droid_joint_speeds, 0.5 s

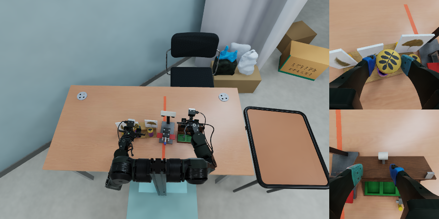R joints 23 24 -24 81 34 -21 -55, 392 -175 155, 60 3 -80, -5 -100 -8, 43. L joints 5 -22 5 100 -23 -1 36, 345 173 171, 80 -16 -58, -17 -98 3, 40. Camera -179 -37 1311, 50 2 -87, 1 -100 -1

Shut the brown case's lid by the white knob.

[0.07, -0.01, -0.07, -0.09, -0.08, -0.02, -0.02, 0.55, 0.00, 0.00, 0.02, -0.12, 0.03, -0.01, -0.13, 1.00]
